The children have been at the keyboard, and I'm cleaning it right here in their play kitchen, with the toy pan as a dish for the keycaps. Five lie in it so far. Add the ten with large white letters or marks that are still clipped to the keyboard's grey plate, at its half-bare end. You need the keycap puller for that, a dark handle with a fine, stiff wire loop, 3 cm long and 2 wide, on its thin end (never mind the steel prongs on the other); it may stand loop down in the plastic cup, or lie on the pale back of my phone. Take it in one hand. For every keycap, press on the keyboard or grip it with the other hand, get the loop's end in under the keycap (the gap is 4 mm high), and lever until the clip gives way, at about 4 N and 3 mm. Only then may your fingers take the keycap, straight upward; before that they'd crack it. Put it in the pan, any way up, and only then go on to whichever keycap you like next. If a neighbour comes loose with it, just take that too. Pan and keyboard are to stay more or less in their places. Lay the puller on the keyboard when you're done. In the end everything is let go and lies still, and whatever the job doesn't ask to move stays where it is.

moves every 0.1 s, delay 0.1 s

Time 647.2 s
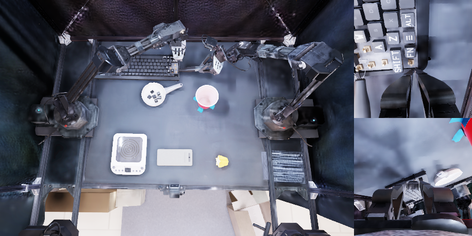C575 R523731375427568496474468409023 L499744398498600499503501600000

R499499502 L499504499
R499499502 L499504499
L499504499
L499504499
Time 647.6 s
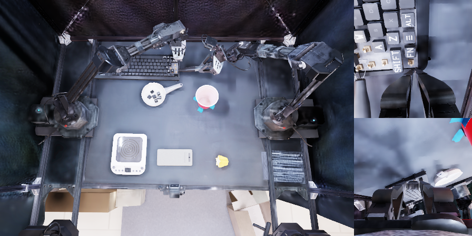C575 R523731375427569496474468409023 L499744398498600499503501600000

L499504499
L499504499
R500499501 L500497500500499500500
R501500501 L501490501501500499500
L503482502502500497500
L504475503503500496500
R502500502 L501468494502500497522
R501500502 L497462486502500498522
L492463471502500498516
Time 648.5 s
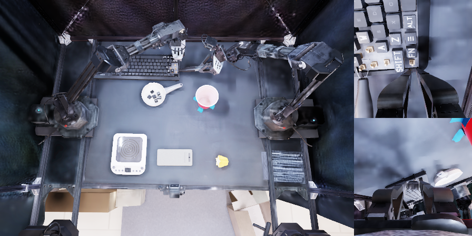C575 R522731375427569496475468409023 L498742397497600499502501600012

L489469457501501498500
L490479453502502497500
R501500502 L490487455502501497500
L493498468502501497500
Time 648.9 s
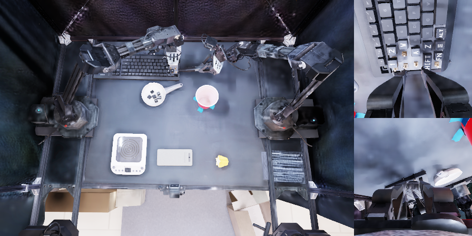C575 R522731375427569496474468409023 L492738385496600499503502600021

L497503481501500497500
L501502492501500497500
L503499497502500497500
L504495498502500497500
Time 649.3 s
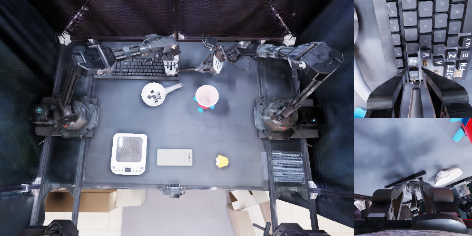C575 R523731376427568496474468409023 L490741379497600499503501600021

L504497497
L504496497
L504496498
L503496497
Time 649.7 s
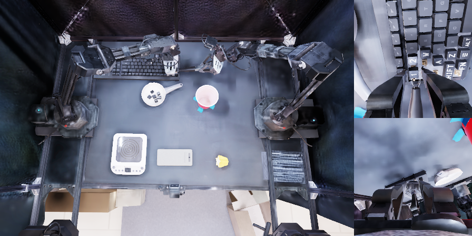C575 R523731376427568496474468409023 L490741379498600499503501600021

L503496497
L503496497
L503496497
L503497498
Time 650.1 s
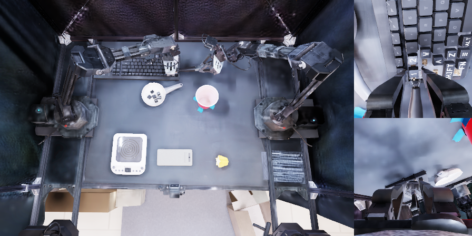C575 R523731376427569496474468409023 L490741378498600500503500600021

L502497498
L501497500
L500497501
L500497501
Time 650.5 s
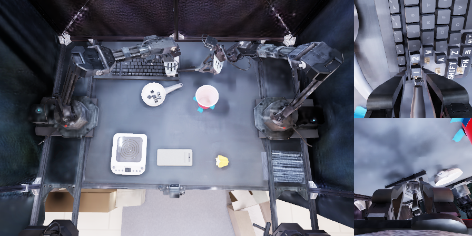C575 R523731376427569496474468409023 L491741378499600500503500600021

L500497502
L500498501
L500498501
L500499502
hold
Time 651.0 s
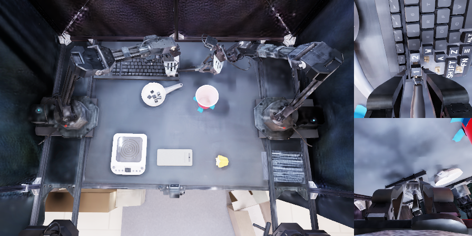C575 R523731376427569496474468409023 L491741378499600500503500600021

hold
L500498500
L500496499
L500496499500500500487
L500497500500500500487
L501497499500501500491
L501498498500501500494
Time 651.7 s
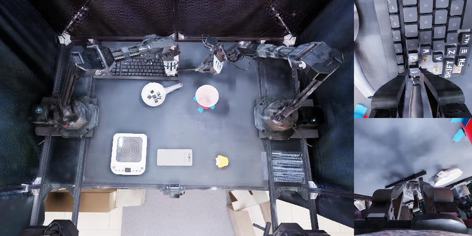C575 R523731376427569496475468409023 L491740378499600500503500600014

L501498498500501500494
L501499498500501500494
L502486499501501498490
L503473499502500496490
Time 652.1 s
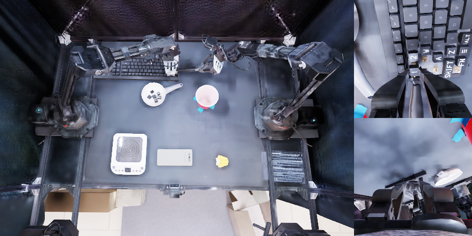C575 R523731376427569496475468409023 L491740378499600500503500600014

L503477499502500496490
L502489500
hold
hold
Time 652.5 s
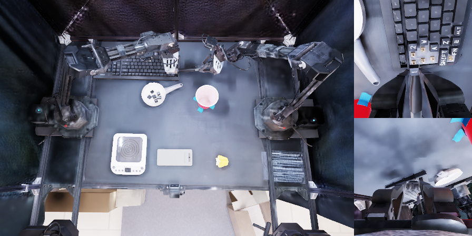C575 R523731376427569496475468409023 L492733378503600502503498600014

L501502501
L501502501
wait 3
L492495492499500501490
L484489482
L474487468499500502490
L467489459499500502490
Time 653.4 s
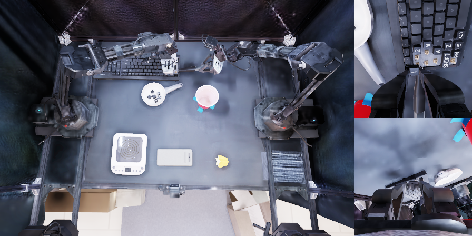C575 R523731376427569496474468409023 L487730373502600501503499600014

L463499455499501503490
L461508454499501503490
L467523463
L474533472
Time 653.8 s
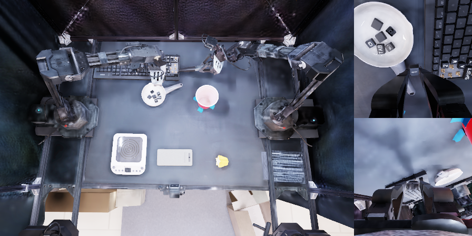C575 R523731376427569496474468409023 L477730359500600501503499600014

L483534484
L490531491
L494523497
L495520498
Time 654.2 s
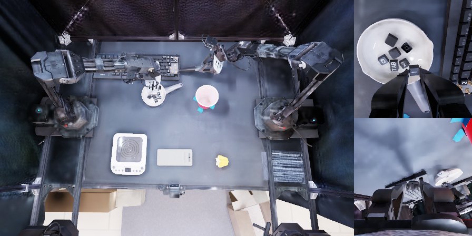C575 R523731376427569496474468409023 L472738354501600501503499600014

L494516498499500503490
L494514498499500503490
L495512498499500503490
L495512498499500503490
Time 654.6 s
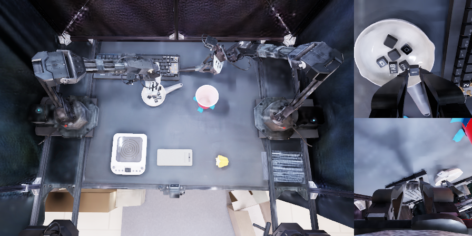C575 R523731376427569496474468409023 L472740354502600501503499600014

L494511498499500504490
L494511498499500504490
L495509498
L497505499
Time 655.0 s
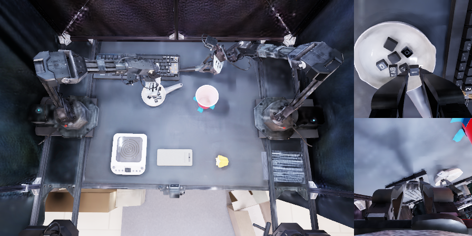C575 R523731376427569496474468409023 L472741354500600501503499600014

L499503499
hold
hold
hold
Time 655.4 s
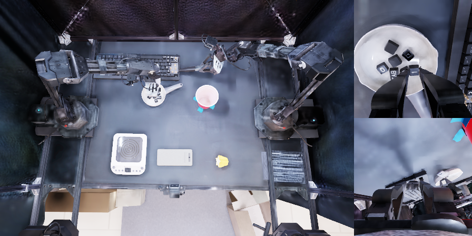C575 R523731376427569496474468409023 L471743354499600500504500600014

hold
R501501501506495500490 L500499500500500499514
R502501504512490500490 L500499500500500499508
R502501505516488500490 L500499500500500500505
R502501504517487500490
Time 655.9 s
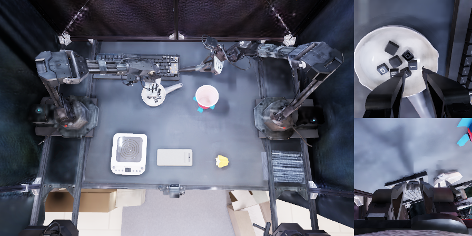C575 R523731377427569498481477404023 L471743354498600500504500600023

R501501505517487500490 L502488502
R501500504516487500490 L504477505
R502498503510491501490 L514467519
R502497502504495502490 L522461531
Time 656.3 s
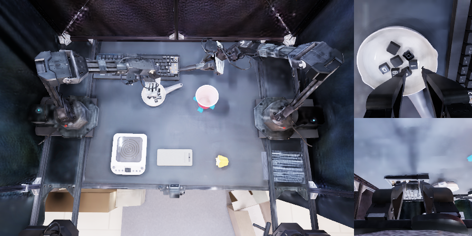C575 R524731379428569501497498400023 L471740354497600500504500600022

R501495501500497504490 L528468545501499497478
R501492500499498505490 L529480553500498499478
R500490499500498504490 L532491557500499499490
R497488497502498503490 L533495558
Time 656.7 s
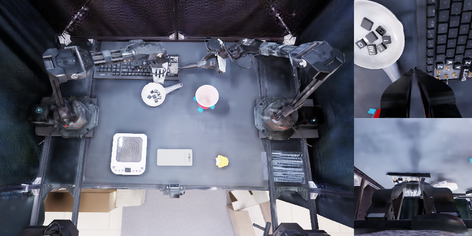C575 R525730381425566501499500400023 L481731367498600500504500600000

R494485495502499499490 L533500557
R491485494501500495490 L533502557
R489485491500500492490 L531507553
R486484489501499491490 L528511550
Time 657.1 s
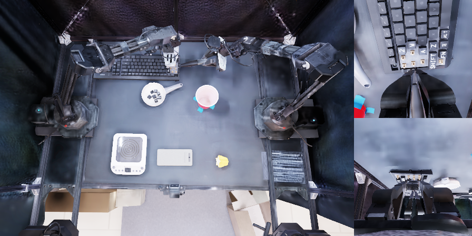C575 R525727382427569503496500400023 L492733385498600500504500600000

R486483489501499491490 L520514537
R486483490501499491490 L513515526
R486484490502499490490 L507511515
R486484490502499490490 L504507510
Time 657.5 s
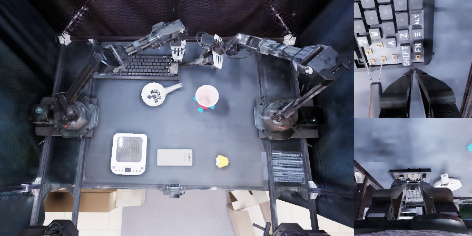C575 R522723380436577504492498400023 L499740396497600499504501600000

R485489490502497493490 L502501508
R485495491502497496490 L501499508
R489502492501497499490 L500496507
R492507493 L499496507
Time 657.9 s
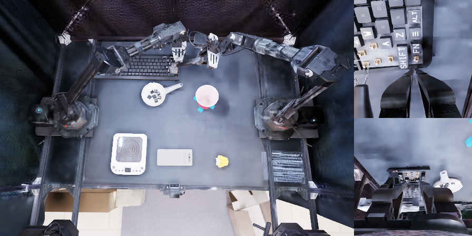C575 R518720379442582504492500400023 L499743396498600500504501600000

R494508494 L498496506
R496509493 L498496506
R496507492 L499495506
R497505492 L499495505
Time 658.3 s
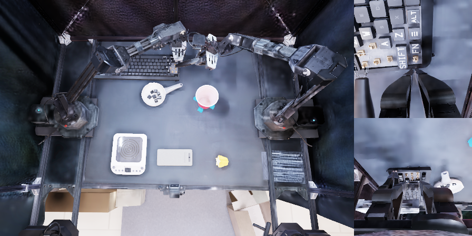C575 R517721380442581505492500400023 L499743397498600500504500600000

R498505491 L500496504
R498505491 L501496502
R498504491 L501497501
R498504491 L502497500
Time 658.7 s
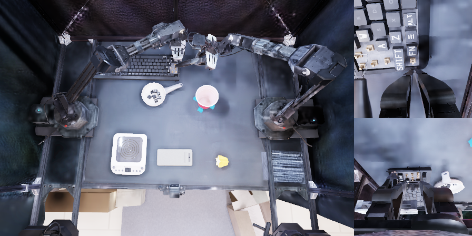C575 R517722379442581505492500400023 L499743398498600500503500600000

R498503493 L501497501
R499503495 L501497500
R500501497 L501497501
L501498500
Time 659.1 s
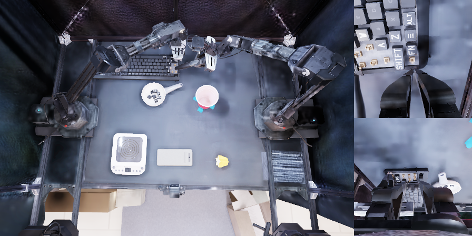C575 R517723377442582503494500400023 L499743398499600500503500600000

L500498500
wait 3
R501499500498503500490 L499501499
R503499501495506500490 L498504499499500501500
R502502500492508500490 L498506499
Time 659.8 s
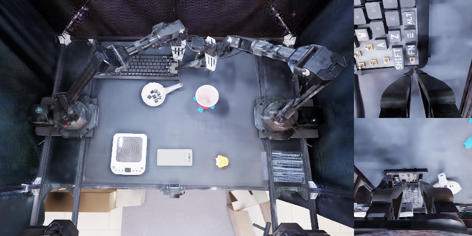C575 R517723377443582503492498400023 L499743398499600500503500600000

R502506500490509500490 L498509498499500502500
R501508500487512501490 L498509498
R501508500485514501490 L498509499
R502506502489510501490 L498509499
